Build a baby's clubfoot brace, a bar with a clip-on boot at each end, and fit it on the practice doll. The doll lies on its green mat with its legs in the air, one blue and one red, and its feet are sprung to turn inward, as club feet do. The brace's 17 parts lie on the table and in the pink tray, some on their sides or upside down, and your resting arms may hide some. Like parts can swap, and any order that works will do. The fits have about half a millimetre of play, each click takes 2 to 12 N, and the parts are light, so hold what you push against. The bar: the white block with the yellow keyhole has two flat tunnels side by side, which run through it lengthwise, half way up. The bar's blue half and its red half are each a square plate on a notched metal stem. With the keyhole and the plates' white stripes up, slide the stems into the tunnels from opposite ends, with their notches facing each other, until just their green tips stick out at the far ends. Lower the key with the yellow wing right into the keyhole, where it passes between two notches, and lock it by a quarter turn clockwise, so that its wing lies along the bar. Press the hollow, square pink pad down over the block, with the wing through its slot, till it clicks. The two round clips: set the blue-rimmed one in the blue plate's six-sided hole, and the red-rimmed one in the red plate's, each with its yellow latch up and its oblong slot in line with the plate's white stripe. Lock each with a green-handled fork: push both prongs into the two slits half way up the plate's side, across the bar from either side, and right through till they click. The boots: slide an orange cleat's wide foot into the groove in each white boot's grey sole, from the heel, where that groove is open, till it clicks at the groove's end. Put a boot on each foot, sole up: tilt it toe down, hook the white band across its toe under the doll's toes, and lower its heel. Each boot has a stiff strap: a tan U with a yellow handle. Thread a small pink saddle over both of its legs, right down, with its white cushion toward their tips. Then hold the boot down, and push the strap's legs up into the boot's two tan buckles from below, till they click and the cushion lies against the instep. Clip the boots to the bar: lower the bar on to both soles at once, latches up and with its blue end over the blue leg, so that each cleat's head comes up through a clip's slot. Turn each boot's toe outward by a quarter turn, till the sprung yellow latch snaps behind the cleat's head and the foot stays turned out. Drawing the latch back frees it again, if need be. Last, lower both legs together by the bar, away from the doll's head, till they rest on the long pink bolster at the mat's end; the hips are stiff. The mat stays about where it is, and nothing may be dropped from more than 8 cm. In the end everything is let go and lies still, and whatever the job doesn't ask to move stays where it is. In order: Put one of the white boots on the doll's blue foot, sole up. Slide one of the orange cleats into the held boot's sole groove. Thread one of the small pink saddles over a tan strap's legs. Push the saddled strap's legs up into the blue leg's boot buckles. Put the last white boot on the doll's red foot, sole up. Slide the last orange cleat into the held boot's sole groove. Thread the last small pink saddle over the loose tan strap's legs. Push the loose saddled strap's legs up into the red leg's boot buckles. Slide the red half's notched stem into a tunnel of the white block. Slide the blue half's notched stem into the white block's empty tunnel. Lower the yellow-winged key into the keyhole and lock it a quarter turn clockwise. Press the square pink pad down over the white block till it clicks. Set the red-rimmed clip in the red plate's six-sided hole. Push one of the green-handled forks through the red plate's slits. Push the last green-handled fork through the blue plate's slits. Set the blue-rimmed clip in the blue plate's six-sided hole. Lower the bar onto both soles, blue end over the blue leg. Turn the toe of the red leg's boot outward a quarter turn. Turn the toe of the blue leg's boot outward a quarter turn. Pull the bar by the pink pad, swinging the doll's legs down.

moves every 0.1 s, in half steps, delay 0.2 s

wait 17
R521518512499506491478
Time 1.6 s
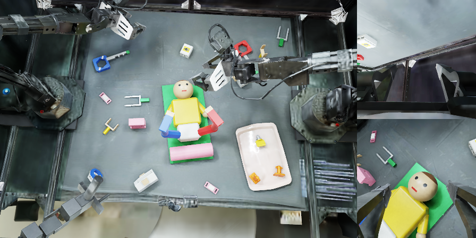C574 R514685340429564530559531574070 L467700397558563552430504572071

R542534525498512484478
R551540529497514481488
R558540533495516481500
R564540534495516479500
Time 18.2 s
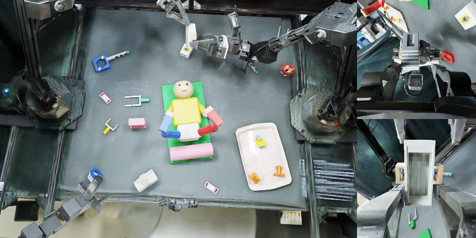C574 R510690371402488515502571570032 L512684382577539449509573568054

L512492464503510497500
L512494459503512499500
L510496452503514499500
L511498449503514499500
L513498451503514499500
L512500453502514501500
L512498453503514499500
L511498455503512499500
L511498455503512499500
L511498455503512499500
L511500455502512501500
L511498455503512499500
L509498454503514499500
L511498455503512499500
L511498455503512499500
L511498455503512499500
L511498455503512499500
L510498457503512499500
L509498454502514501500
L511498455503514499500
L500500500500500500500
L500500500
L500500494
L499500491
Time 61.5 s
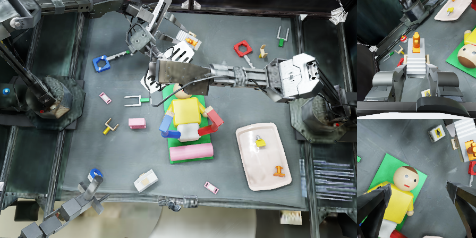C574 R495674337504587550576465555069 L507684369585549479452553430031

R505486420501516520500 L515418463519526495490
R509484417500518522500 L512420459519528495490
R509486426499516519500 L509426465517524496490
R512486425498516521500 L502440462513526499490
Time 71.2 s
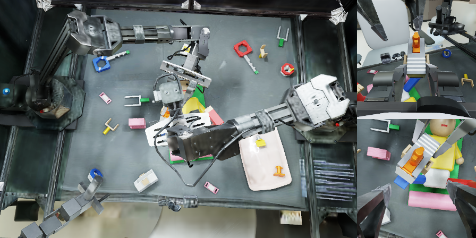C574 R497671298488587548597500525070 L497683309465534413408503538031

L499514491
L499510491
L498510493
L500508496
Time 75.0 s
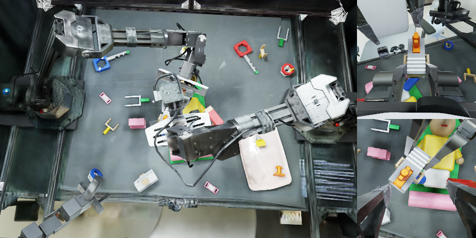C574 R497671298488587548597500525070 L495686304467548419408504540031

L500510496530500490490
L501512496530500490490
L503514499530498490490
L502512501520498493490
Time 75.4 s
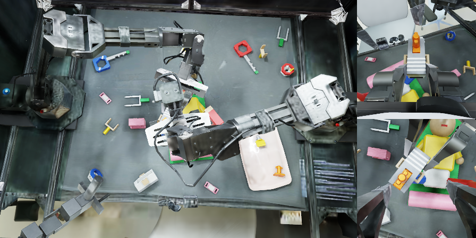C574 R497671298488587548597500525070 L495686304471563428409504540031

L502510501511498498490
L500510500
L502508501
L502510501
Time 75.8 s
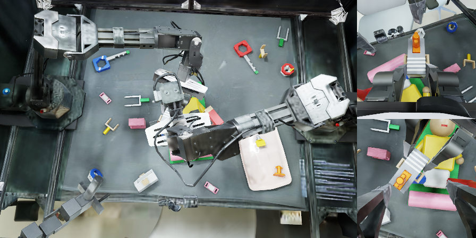C574 R497671298488587548597500525070 L495687304474571435409504541031

L502510501
L502510501
L502508501
L503508499
L502510501
L502510501
L502508501
L502508501
L501510498
L503510499
L502510501
R527498485492506505495 L500506500501500503527
R555494470483512511495 L500502500500500500527
R561492464482514512500 L502502501500500500522
R559510454480514512500 L502502501500500500505
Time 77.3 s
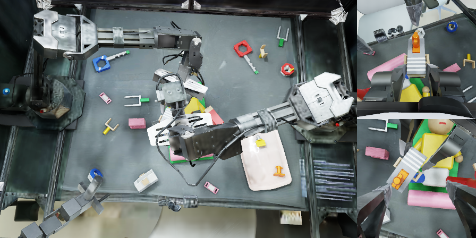C574 R499672297488588546598502522067 L495687304474571435409504541043

R555532448477516508500
R545536455481514505500 L502504501
R542544454481516503500 L502504501
R540552451480520503500 L502506501
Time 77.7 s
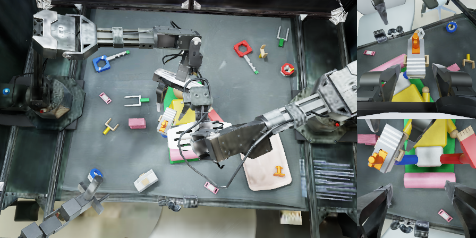C574 R509673290485592536599512511065 L495686304474571435409504541056

R537552454482518502500 L502506501
R538554453483518500500 L509490514
R541558450481522499500 L515476527
R536552456484520498500 L518474531
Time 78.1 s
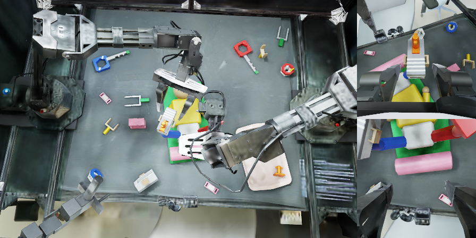C574 R515680283486595526599516497065 L495686304474571435409505541056

R536552456482520497500 L509468525506494496500
R540558453483524495500 L498460516514492492500
R534550462486520497500 L495460509514494491500
R534554457487520495500 L477458493517496485500
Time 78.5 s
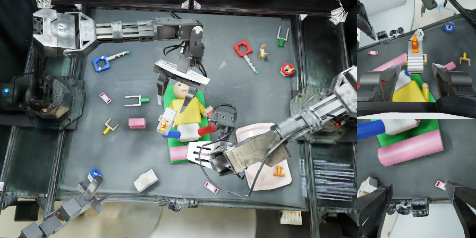C574 R521688276488598517597515481065 L496679308476573436409506541056

R535560454485526494500 L464462477521494480500
R530554462488522493500 L465470474517496483500
R522560459488520491500 L459494473521496485500
R518568460491522490500 L455516478521494489500
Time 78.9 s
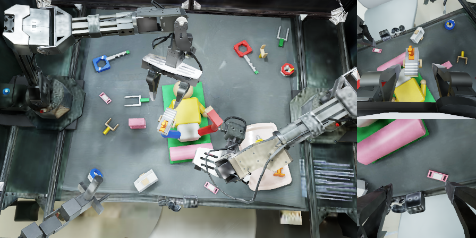C574 R526696269491599509593512466065 L491670307486581443409512539056

R518574460492522488500 L455520478523494490500
R515560472495512490500 L473518487515496495500
R513552477497510490500 L491518496506498500500
R512552481499510491500 L502520501
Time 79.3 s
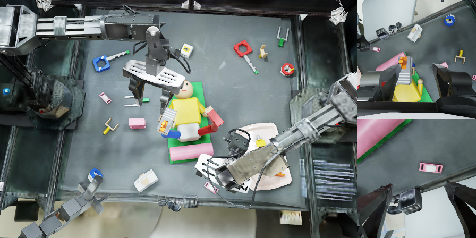C574 R528703263494600503588507453065 L483668303495588453409516539056

R512552479499510491500 L506518502
R514550482499508491500 L506518502
R513546484499508491500 L507516505
R513544488502506490500 L507516505
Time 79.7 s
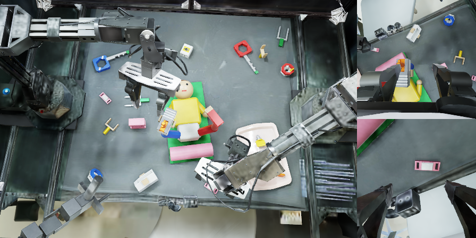C574 R528708260495600500585504448065 L482669302495589454410516540056

R513540488502506490500 L506516502
R511538487501506492500 L506516502
R510536487498506493500 L507516503
R509532488500504494500 L507518505
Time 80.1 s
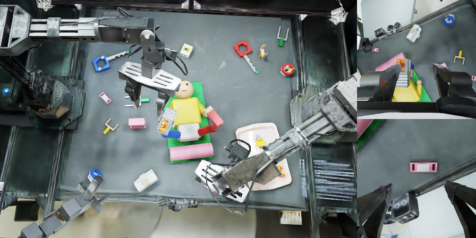C574 R528711258497600500583502445065 L482669302495589454410516540056

R509528493500502494500 L506516502
R508526495502500494500 L506516502
R508524497502500494500 L507516503
R510522497503500493500 L507518505
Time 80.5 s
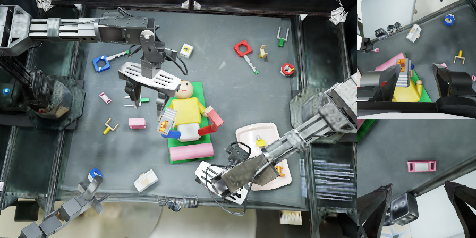C574 R528713257497600498582501443065 L482669302495589454410516540056

R510522497503500493500 L507516505
R508520497502500494500 L507516503
R506520496 L506518502
R506520496 L506516502
R508520497 L507516503
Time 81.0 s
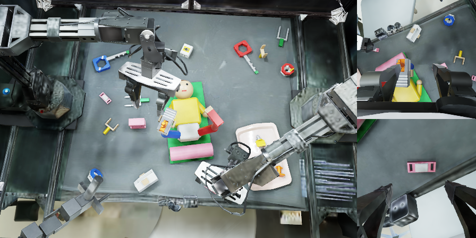C574 R529713257498600499582501443065 L482669302495589454410516540056

R508520497 L507516505
R508520497 L507516505
R508520497 L507516503
R508520497 L507516503
R506514496 L507514503
R506514496 L507516503
R506514496 L507516505
R504512495 L506516502
R503512497 L506514502
R505512498 L506514502
R503512497 L506514502
R503512497 L506514502
R506512496 L506514502
R503512497 L506514502
R503512497 L506514502
R503512497 L506514502
R503512497 L506514502
R503512497 L504512501
R503508497 L504512501
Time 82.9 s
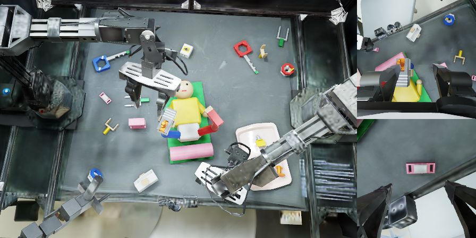C574 R529714257498600499582501443065 L482669302495589454409516539056

R501504496 L504512501
L504512501
L504512501
L504512501
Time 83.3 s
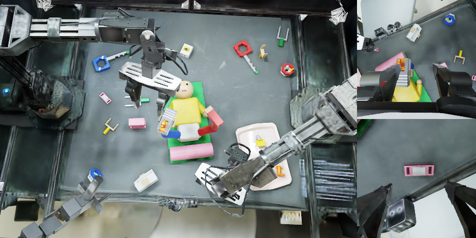C574 R529716256500600499582500443065 L482669302496589454409516539056

L504512501
L504512501
L504512501
R500516500 L479526498512498496500
R501528498501500498500 L454542493521496489500
R503534499 L449538489522498487500
R504530500 L450548491521502491500
R506528500 L453564499521502495500
R509532504503498497500 L452574501521504495500
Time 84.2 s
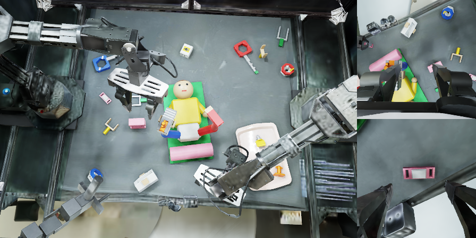C574 R529719255500600499582500443065 L475674301501593463410517540056

R509526504 L468554500516502498500
R509524505 L469554503514504497500
R506524507 L462564509518506498500
R505528508 L456574509520508499500
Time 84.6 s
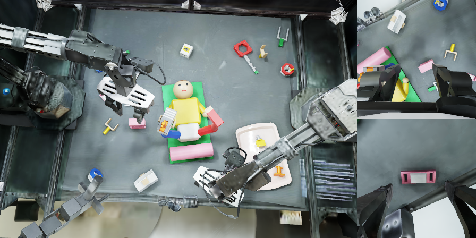C574 R529723255501600500582499443065 L467684301504596473411516543056

R508522507 L468554505514506501500
R510516508 L467554508513506501500
R508510507 L463564513515508500500
R507508509 L454572512517510500500
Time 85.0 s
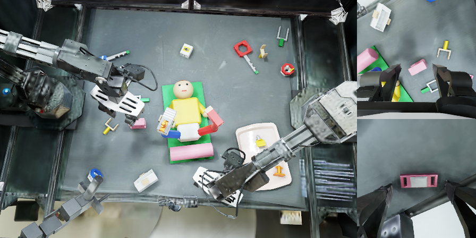C574 R529726255500600500582500443065 L460693302505598482413513547056

R508506507 L454574514518512503500
R508506507 L451574515517514505500
R508508507 L455570517516512504500
R508506507 L457570517515512506500
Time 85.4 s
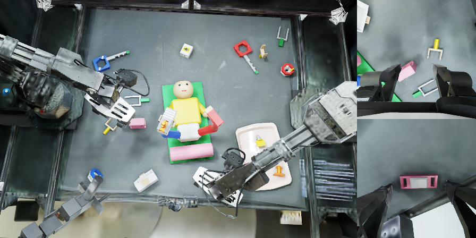C574 R529726255500600500582500443065 L453703304505599490416509553056

R509506505 L457570516514512508500
R507506509 L462566515514510508500
R508506507 L474562511510508506500
R508506507 L484556507507504505500
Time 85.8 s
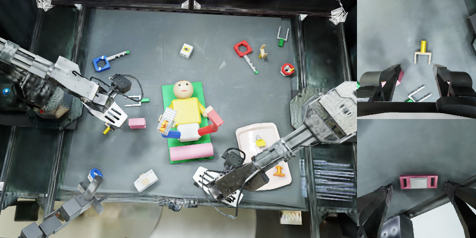C574 R529726255500600500582500443065 L446713307503600497419504559056

R508506507 L490550505504502506500
R506504507 L490542505504502506500
R506506507 L492538505502502505500
R506504507 L492534503
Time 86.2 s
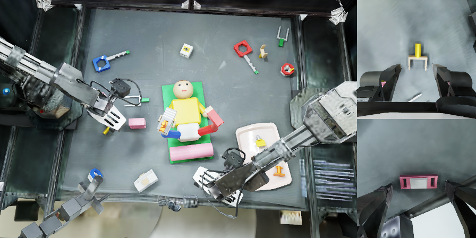C574 R529726255500600500582500443065 L444721308502600499420502560056

R506504507 L492530503
R506506507 L492528505505502504500
R506506507 L490530505504502506500
R503502503 L492528505502502505500
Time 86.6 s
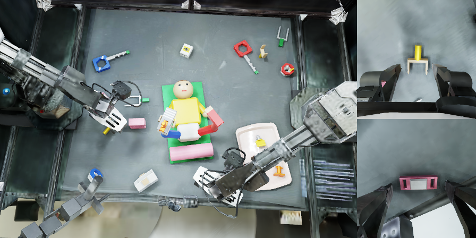C574 R529726255501600500583499444065 L444724307502600499420502560056

L492522505502502505500
L492516505
L492514503
L492514505502502505500
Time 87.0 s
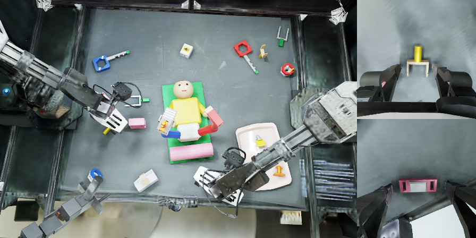C574 R530727255501600500583499444065 L444727307502600499420503560056

L492512505502502505500
L490512505502502505500
L492512505505502504500
L492512505505502504500
L492512505
L490512505502502505500
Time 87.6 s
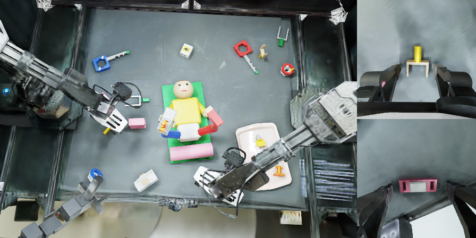C574 R530727255501600500583499444065 L444727308502600499420502560056

L490510503
L490512503
L492512505
R500500500499500502460 L490510503502502505460
R500500500499500502460 L492510503502502505460
R500500500500500500460 L492512505502502505460
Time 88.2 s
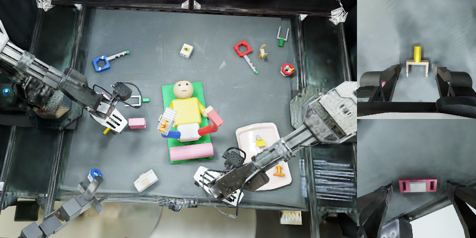C574 R530727255501600500583499444059 L444727308502600499420502560050

R497500501500502500460 L494512504502502505463
R500500500500500500460 L494510504503502503463
R499502502500500500460 L492512505502502505463
L492510503
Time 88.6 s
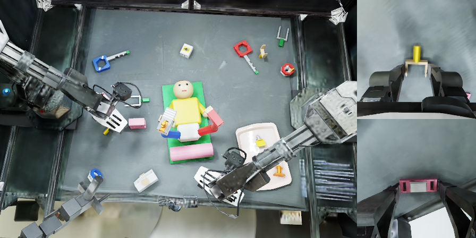C574 R530727255501600500583499444046 L444727307502600499420502560038

L492512505502502505490
L492512505
L492512505502502505490
L492512505
L492512505
L492512505
L492510503
L494510504
L494510504
L492510505
L492510505
L492510505
L494510504
L494510504
L494508504
L492510505
L494510504
R499472502 L497484503
R496440500 L499458502502500501490
R484406507496500505490 L503436499
R467382508490498513490 L508428497
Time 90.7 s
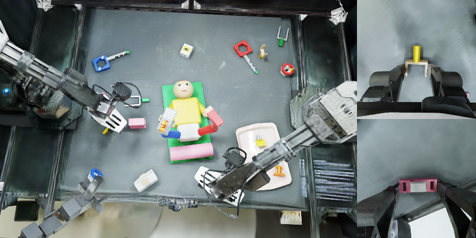C574 R531726256502600501583499444046 L443726308500600500421501561038

R454380514488496519490 L507452498
R454392519488496521490 L507478498
R455400521488496521490 L508492497
R466426510491496518490 L508494497
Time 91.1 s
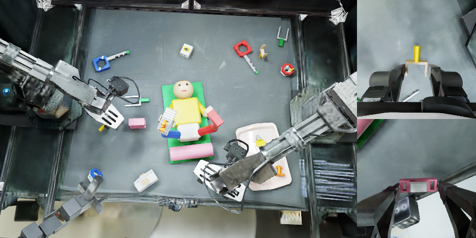C574 R527712259498600499584501445046 L442717308501600500421501561038

R467426513491498518490 L508496497
R466416515490494520490 L508496497
R462402521489494522490 L508496497
R470422516492498516490 L510494497
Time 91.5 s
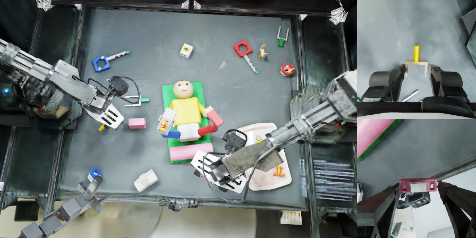C574 R523702263490599495585506448046 L442717308501600500420501561038

R472424521493498517490 L510496495
R473418524494494521490 L508496497
R468406533493494523490 L508496497
R473428524495496517490 L508496497
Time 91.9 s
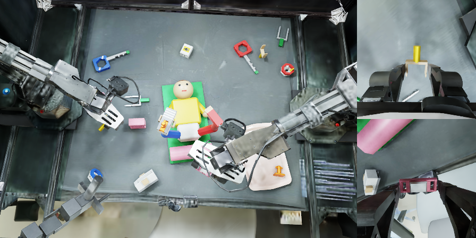C574 R519692267483598492586511450046 L442716308501600500420501561038

R472434532496496516490 L508496497
R469432541497492518490 L508496497
R466424555498492521490 L508496497
R471438540498498516490 L505496498
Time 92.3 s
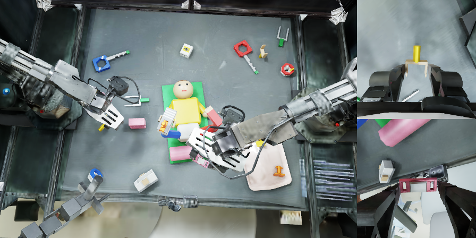C574 R516683274476596490586517453046 L442716308501600500420501561038

R471448542501496513490 L505498498
R471456553504492512490 L505496498
R464452570505490515490 L505496498
R471458551504496512490 L505498498
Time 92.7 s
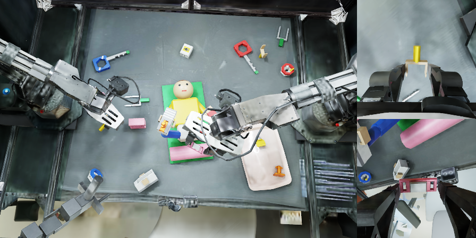C574 R512677282471595491587523456046 L443716308501600500420501561038

R474464550505496510490 L507498498
R474466556506490511490 L505498498
R469470574507490509490 L505498498
R474470556505496508490 L505498498
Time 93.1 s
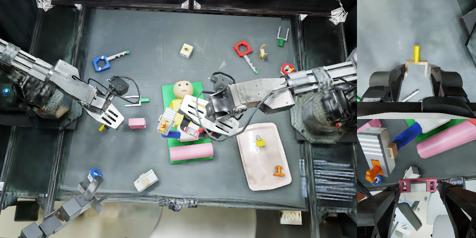C574 R509674293468595493588527461046 L443716308501600500420501561038

R476474555505496508490 L505496498
R477482558508490507490 L505498498
R475482576508490507490 L505498498
R477484558505496504490 L505498498
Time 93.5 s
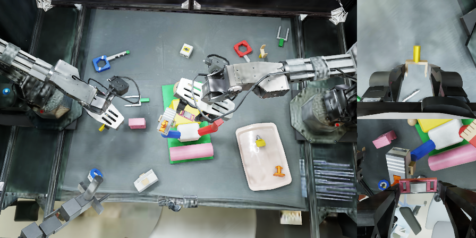C574 R506673304466594496589531467046 L443716308501600500420501561038

R480486557505496504490 L503498497
R480490561507492503490 L505498498
R482490574509490504490 L505498498
R484488558507496505490 L505498498
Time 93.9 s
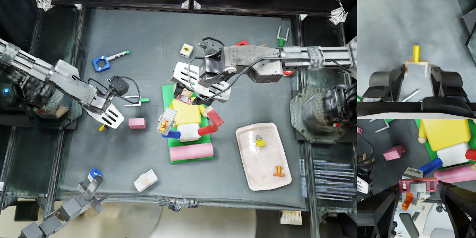C574 R504672315466594499590533472046 L443716308501600500421501561038

R485496554506496502490 L503498499
R485504561506492500490 L504498500
R485508571509490499490 L505498498
R487518578508494497490 L505498498
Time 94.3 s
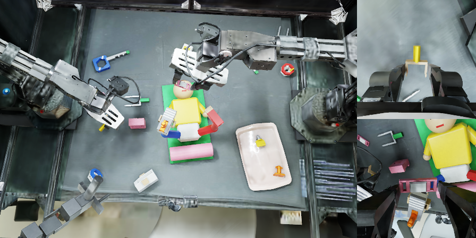C574 R503673326467594502592533478046 L443716308501600500421501561038

R489528573507494494490 L505498498
R491528563505494493490 L505498498
R491536557503494493490 L505498498
R492546553502494490490 L503498497
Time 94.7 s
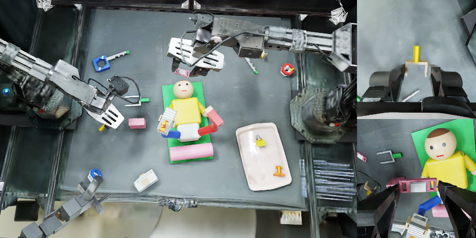C574 R503679339471596505594529483046 L443716308501600500421501561038

R491544544501494492490 L505498498
R495546541499496491490 L505498498
R495550541499496491490 L505498498
R494548536499496491490 L505498498
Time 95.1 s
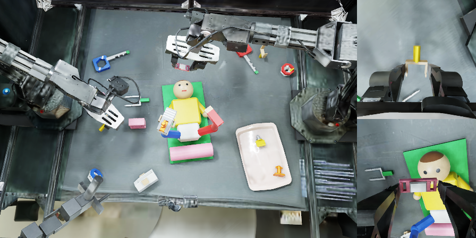C574 R504689347479598505597521487046 L443716308501600500421501561038

R497550535497496490490 L505498498
R501550537497494490490 L505498498
R500546534499496491490 L504498500
R503548536497496492490
